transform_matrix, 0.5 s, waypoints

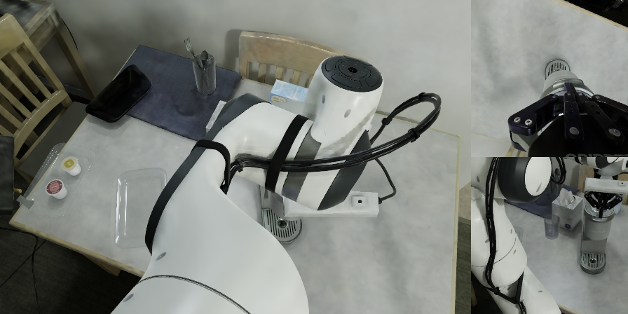R 461 -51 318, -2 -1 -100, -27 96 -1, 0. Camera 157 -8 946, 49 15 -86, 29 -96 0
matrix: -0.963 -0.270 -0.020 0.461 -0.269 0.963 -0.014 -0.051 0.022 -0.008 -1.000 0.318; gripper: 0.000

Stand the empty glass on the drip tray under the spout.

matrix: -0.966 -0.260 0.009 0.464 -0.260 0.965 -0.032 -0.046 0.000 -0.033 -0.999 0.356; gripper: 0.040
